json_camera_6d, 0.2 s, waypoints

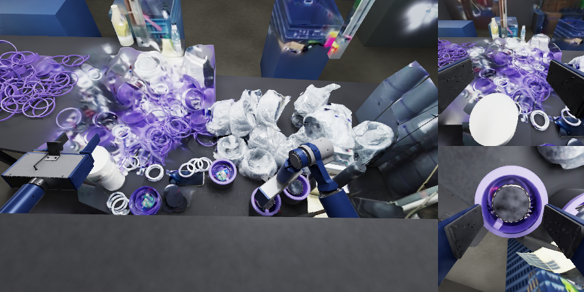R 184 185 771, -3 51 86, 80 -51 33, 70. L -408 -21 612, 1 -62 78, 100 4 1, 86. Base. Head 0 60. Camera 876, 3 -51 -86
{"right": {"position": [0.184, 0.185, 0.771], "rotation": [-0.604, -0.695, 0.389, 0.796, -0.510, 0.325], "gripper": 0.070}, "left": {"position": [-0.408, -0.021, 0.612], "rotation": [0.037, -0.784, -0.619, 0.999, 0.037, 0.014], "gripper": 0.086}, "base": [0.000, 0.000, 0.000], "head": [0.000, 1.048]}

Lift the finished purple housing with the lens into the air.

{"right": {"position": [0.185, 0.187, 0.771], "rotation": [-0.610, -0.691, 0.388, 0.792, -0.512, 0.332], "gripper": 0.071}, "left": {"position": [-0.408, -0.021, 0.612], "rotation": [0.038, -0.784, -0.619, 0.999, 0.037, 0.014], "gripper": 0.086}, "base": [0.000, 0.000, 0.001], "head": [0.000, 1.048]}
